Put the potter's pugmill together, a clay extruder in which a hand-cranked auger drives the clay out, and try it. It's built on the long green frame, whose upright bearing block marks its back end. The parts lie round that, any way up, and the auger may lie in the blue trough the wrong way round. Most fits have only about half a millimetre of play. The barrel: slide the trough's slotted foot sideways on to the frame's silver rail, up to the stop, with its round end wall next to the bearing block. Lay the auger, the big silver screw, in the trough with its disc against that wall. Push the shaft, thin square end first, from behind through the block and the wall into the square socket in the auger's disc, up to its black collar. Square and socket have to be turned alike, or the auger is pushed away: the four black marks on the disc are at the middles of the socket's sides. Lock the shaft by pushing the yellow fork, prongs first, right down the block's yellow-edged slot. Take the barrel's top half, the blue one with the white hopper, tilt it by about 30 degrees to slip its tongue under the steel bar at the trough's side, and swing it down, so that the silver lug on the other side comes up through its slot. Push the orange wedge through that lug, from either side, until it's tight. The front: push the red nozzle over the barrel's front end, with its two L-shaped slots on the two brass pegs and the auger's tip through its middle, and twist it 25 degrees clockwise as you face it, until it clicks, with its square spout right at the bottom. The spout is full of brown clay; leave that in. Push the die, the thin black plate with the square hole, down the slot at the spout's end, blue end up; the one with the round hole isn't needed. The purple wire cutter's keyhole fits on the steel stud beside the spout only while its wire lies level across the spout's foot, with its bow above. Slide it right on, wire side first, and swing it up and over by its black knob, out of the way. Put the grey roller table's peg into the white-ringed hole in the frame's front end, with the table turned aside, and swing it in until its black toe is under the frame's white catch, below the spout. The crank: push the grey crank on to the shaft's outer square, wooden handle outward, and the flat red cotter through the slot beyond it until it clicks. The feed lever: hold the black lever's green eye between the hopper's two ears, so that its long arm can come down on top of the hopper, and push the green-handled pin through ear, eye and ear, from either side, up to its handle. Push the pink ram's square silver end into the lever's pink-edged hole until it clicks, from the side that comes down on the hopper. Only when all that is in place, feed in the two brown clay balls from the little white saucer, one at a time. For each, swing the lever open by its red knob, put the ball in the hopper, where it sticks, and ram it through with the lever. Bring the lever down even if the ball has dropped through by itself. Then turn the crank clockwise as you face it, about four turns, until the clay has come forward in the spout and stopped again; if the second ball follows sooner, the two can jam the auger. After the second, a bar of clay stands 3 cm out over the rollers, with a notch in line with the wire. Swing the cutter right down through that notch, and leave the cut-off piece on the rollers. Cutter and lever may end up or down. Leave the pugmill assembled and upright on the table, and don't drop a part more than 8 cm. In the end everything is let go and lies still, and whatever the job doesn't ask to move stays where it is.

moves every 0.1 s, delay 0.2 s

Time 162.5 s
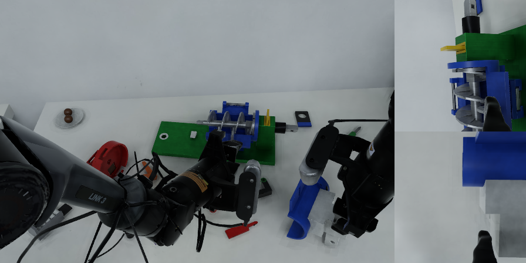C546 R548615316490599506553500585048 L512616351552536578490593464035

R498509501
R497509501
R498505500
R498502500
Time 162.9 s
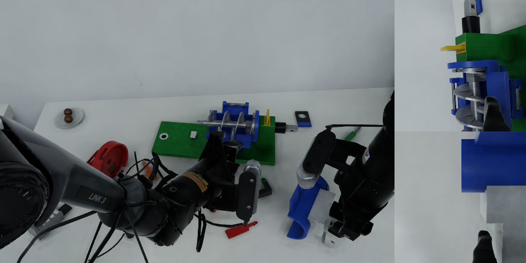C546 R548618317489599506553500585049 L512616351552535578490593464035

R498500500
R498500500
R498500500
R498500500
hold
R499500499500500500460
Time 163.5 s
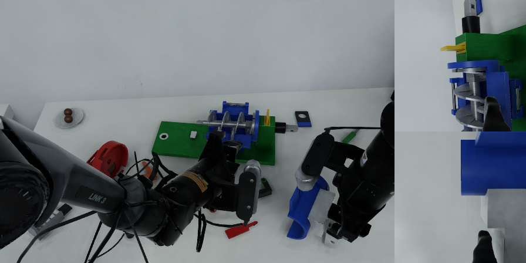C546 R548619317489599506553500585049 L512616351552536578490593464035

R499500500500500500460
R499500500500500500465
R500500500500500500469
R500500500500500500469
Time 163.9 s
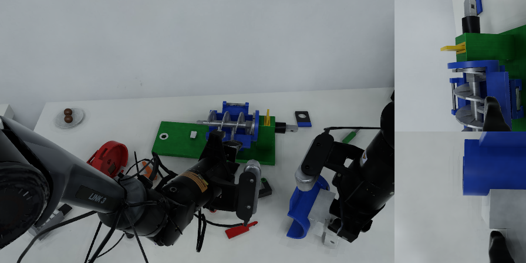C546 R548619317489599506553501585032 L512616351552536578490593464035

R500500500500500500469
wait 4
L495490506500496497500
L490479511500493493500
L475462523496484486500
L462449532492476479500
L450454536484470474500
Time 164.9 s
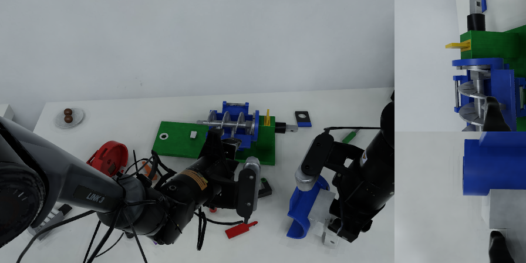C546 R548619317489599506553501585032 L511613352551534579494593464035

L444465534478468471500
R500495500 L447482525473470470500
R500490500 L451493518470472469500
R500483499 L464498511470476467500
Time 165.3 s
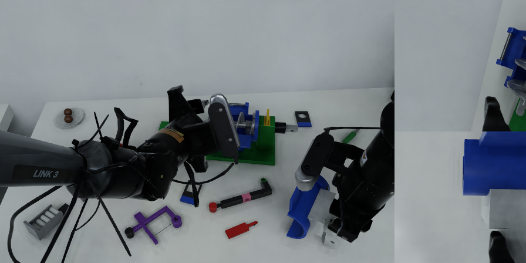C546 R548619317489599506553501585032 L496600363533536587530583454035

R500476500 L475498506470480464500
R496462512506490498490 L485497503471482462500
R492451523512479496490 L490497501472483461500
R489451534516468492490 L492498499472482462500
